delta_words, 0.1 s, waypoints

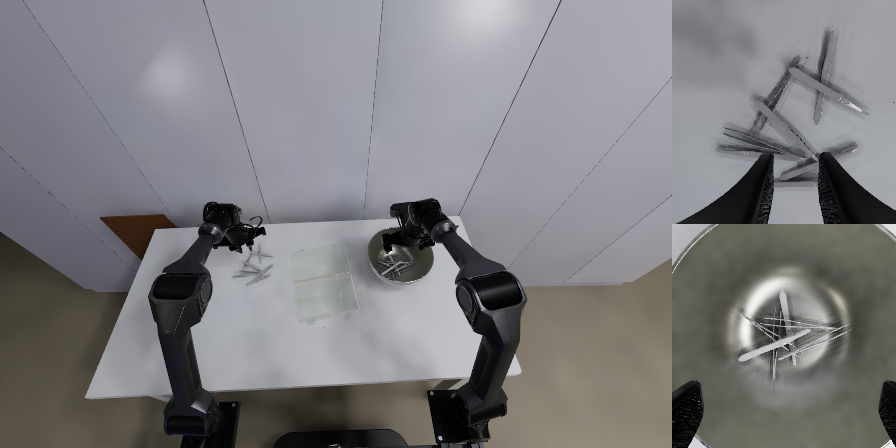R 198 765 516, -4 98 18, 99 2 14, 100. L -307 803 545, -2 99 14, 95 -3 32, 23. Camera 913, -1 78 62, 100 1 0

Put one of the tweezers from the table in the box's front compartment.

R right 0 tipaway 0 L right 1 down 15 near 4 tipnear 2 ccw 9 tipright 1 close 1
